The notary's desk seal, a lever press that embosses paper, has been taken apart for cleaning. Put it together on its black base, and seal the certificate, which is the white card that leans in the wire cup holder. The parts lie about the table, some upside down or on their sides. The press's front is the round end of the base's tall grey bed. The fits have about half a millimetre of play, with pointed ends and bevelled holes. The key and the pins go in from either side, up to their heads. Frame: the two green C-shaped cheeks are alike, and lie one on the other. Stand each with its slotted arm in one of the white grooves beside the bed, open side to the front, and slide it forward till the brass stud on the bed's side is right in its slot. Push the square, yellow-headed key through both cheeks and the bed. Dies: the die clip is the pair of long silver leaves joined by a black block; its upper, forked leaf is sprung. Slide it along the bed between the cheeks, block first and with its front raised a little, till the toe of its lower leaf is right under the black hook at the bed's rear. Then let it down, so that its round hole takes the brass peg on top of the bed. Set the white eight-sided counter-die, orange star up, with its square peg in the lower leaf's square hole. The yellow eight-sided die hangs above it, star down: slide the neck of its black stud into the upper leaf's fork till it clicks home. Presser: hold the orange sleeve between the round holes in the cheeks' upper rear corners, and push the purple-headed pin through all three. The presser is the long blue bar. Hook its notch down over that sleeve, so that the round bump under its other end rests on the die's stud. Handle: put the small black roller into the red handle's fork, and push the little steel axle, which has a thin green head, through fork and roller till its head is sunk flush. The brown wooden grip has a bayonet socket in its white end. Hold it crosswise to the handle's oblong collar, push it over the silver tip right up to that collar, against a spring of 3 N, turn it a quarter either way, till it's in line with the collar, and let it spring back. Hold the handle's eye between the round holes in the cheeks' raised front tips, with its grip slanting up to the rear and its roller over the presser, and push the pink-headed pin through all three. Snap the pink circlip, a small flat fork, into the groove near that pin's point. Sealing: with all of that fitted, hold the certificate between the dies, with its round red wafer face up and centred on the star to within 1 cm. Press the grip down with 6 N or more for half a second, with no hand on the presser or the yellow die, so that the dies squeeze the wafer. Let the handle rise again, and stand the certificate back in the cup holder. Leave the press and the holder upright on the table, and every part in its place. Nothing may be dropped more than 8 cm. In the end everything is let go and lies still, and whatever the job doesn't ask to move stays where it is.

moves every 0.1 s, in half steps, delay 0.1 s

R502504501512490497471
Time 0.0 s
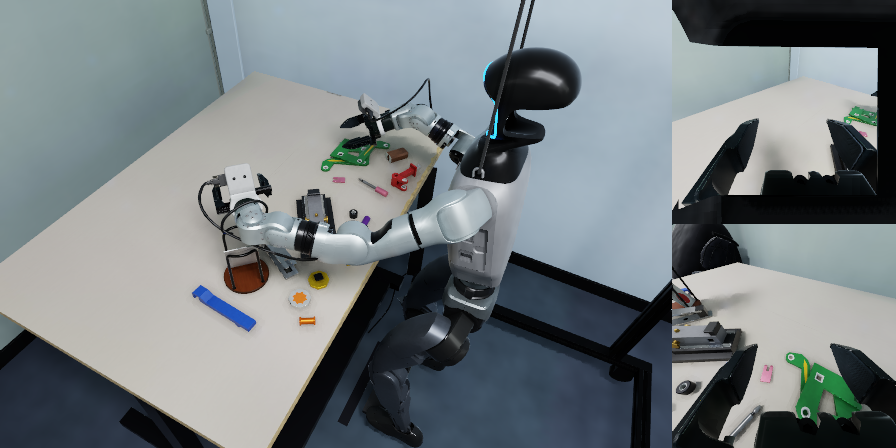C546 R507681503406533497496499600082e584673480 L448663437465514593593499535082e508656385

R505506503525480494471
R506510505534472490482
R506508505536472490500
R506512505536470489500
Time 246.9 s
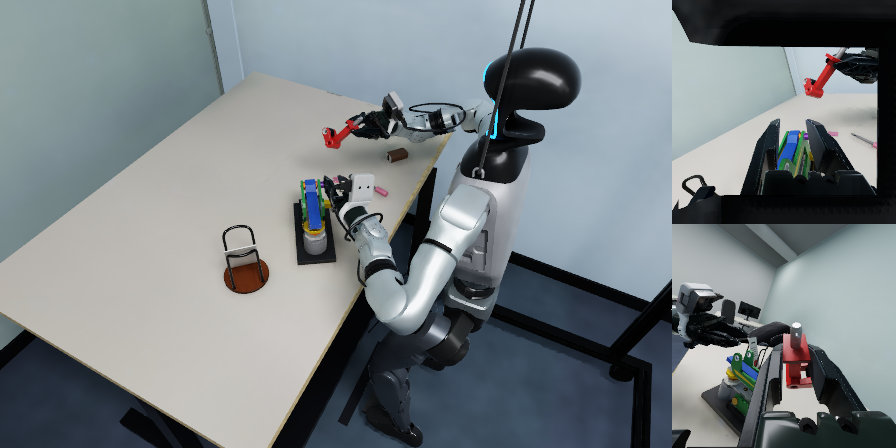C546 R511651469425465444454466582024e584655490 L498663440455487588583530547031e526660354

L524490560507490532500
L523488555508492526500
L520496552505490527500
L519496553506490529500
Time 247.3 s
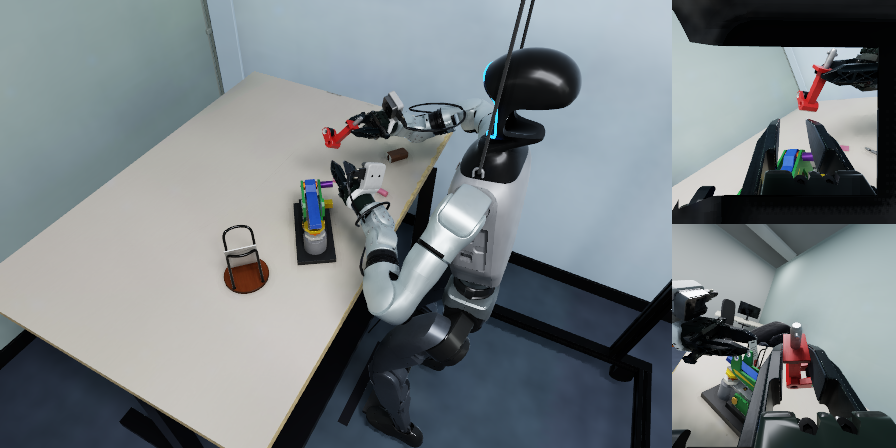C546 R511651470425465444454466582024e584655490 L500661450453476585575540553031e524669364

L523494555507492528500
L520502543504494524500
L518504537506494520500
L517504535507496519500
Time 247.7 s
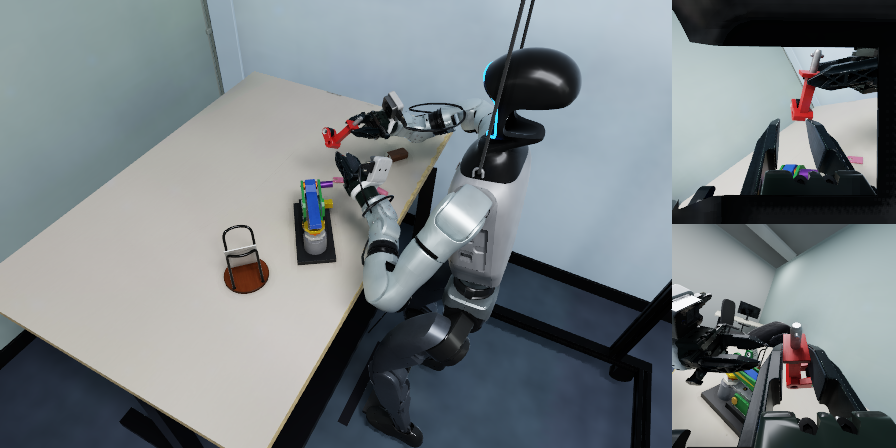C546 R511651469425465444454466582024e584655490 L503661458452467581566548558031e523674373

L517500530506498516500
L516498523505500513500
L514492522505502509500
L510488520506502507500
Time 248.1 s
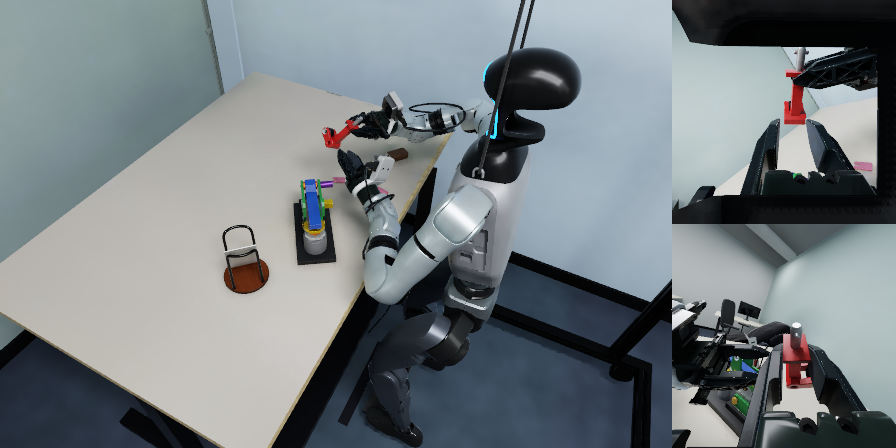C546 R511651469425465444454466582024e584655490 L503662462453462580560552561031e524676379

L506486520505502504500
L506486520505502504500
L507486517505502504500
L508488511
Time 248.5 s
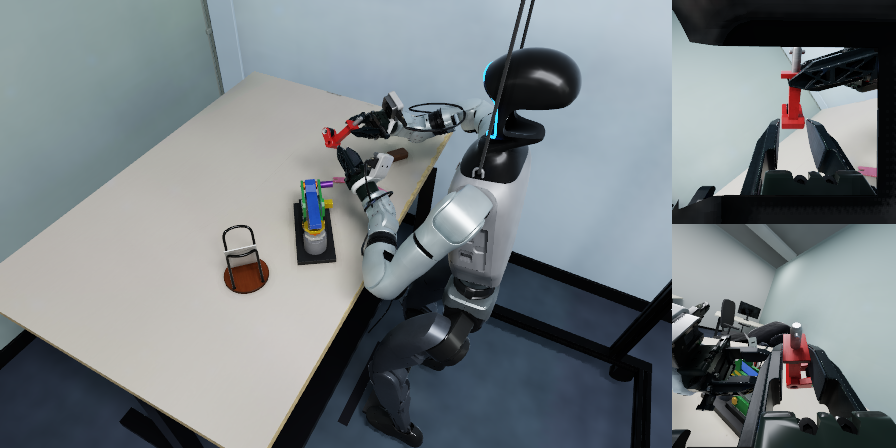C546 R511651469425465444454466582024e584655490 L503662465453461579559553561031e523676381

L510488507
L513486506504504502500
L511486505
L511486505504504502500
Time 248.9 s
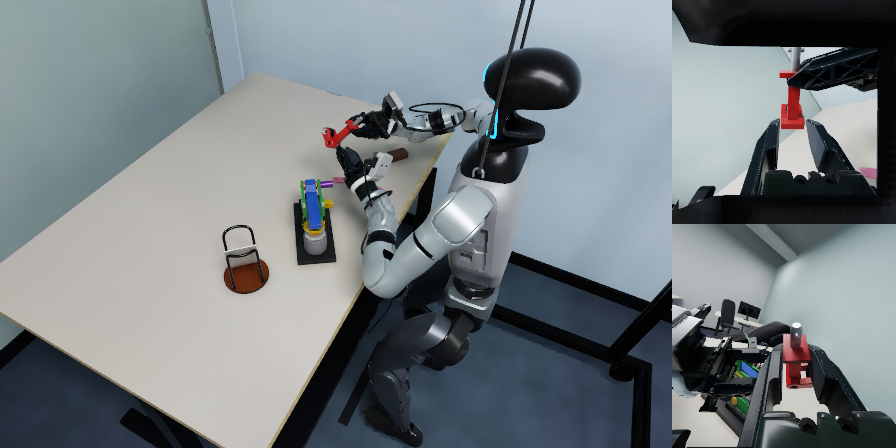C546 R511651469425465444454466582024e584655490 L503662465453460579558553562031e523676382

L509490504
L507494503
L505496503
hold
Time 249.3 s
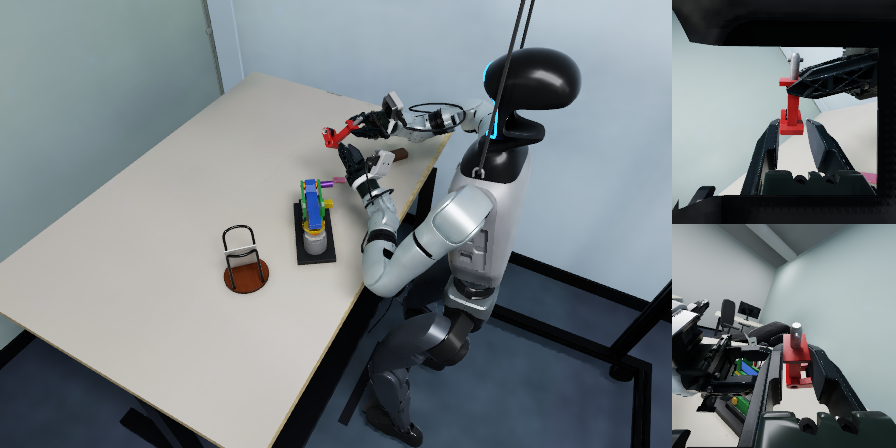C546 R511651469425465444454466582024e584655490 L504660466454459579559553561031e523676383

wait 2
L494496508
L490492517501498503500
L486492520
L485496513
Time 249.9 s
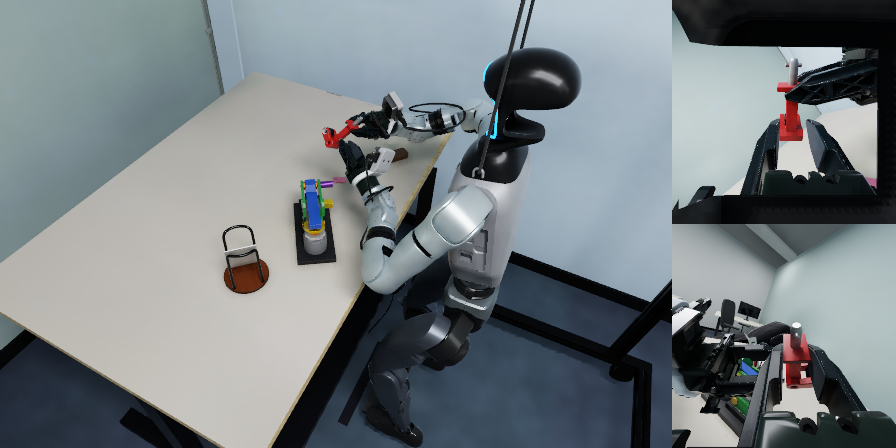C546 R511651469425465444454466582024e584655490 L504659468455458579558553561031e523676385

L487498509
L486498511
L488496512
L486496511
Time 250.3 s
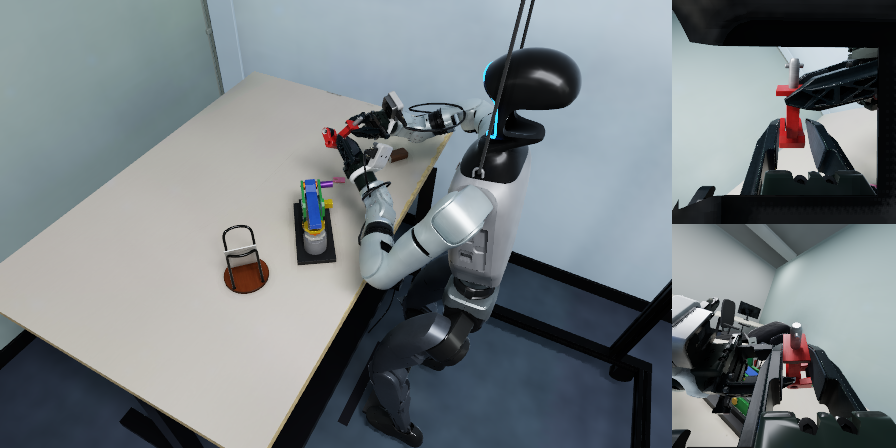C546 R511651469425465444454466582024e584655490 L503658470455458579558554562031e522675387

L488496512
L489498508
L491500505
L494502499
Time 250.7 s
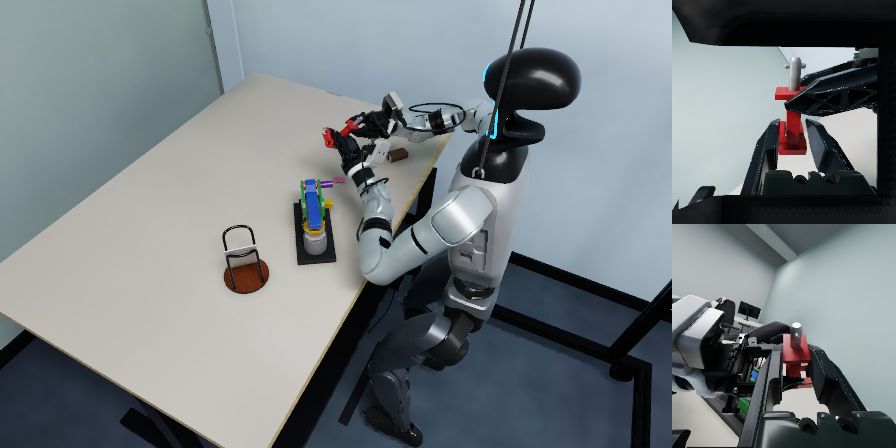C546 R511651469425465444454466582024e584655490 L501657472455458579558554562031e522675389

L494500499499498497469
L496500500501498498469
L494500499501498498482
L496500500501498498486
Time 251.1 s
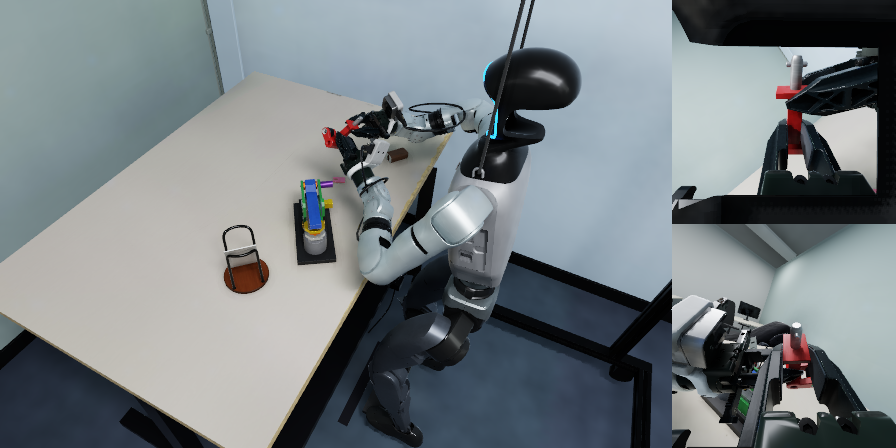C546 R511651470425465444454466582024e584655490 L501657472454458579558553562014e522675389

L496500498500500500486
L496500498500498500486
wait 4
R503500499502500501515
R503500499502500501515
R511504505502500501513
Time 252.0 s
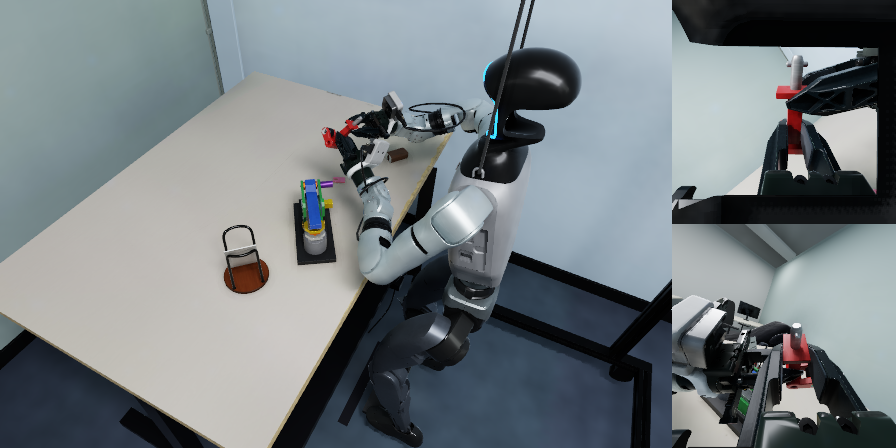C546 R511651469425464444454466582030e584655490 L500657472453458578557553562014e522675389

R517512515 L506498501
R532520526 L505498503
R539522539 L505498503
R545532550502508486517 L504500502
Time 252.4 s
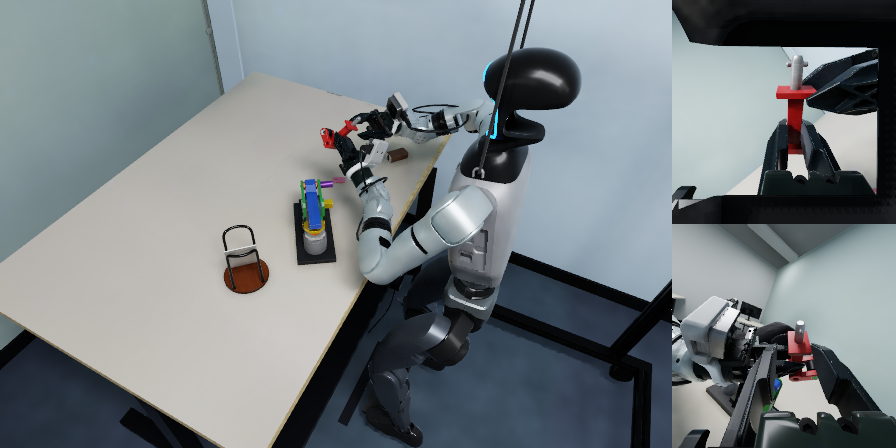C546 R515653471426465442453465581037e587654490 L500657472453458578557553563014e522675389

R544540556507510470517
R529530541506508474510
R525536536503508470500
R528548540505510462500
